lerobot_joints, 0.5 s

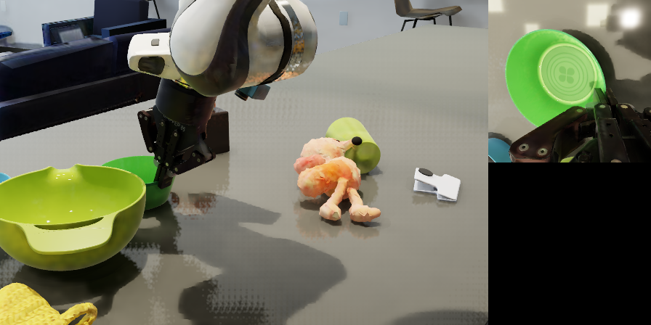R joints 12 20 -9 -125 10 168 -95, 654 13 52, 37 -2 -93, -93 1 -37, 4. Camera 64 627 374, 56 -76 -33, -81 -59 0
{"j1.pos": 11.7, "j2.pos": 19.6, "j3.pos": -9.2, "j4.pos": -125.5, "j5.pos": 9.8, "j6.pos": 167.7, "j7.pos": -94.8, "grip.pos": 5}

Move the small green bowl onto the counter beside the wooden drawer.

{"j1.pos": 9.5, "j2.pos": 20.8, "j3.pos": -6.9, "j4.pos": -123.8, "j5.pos": 12.9, "j6.pos": 167.4, "j7.pos": -98.4, "grip.pos": 0}
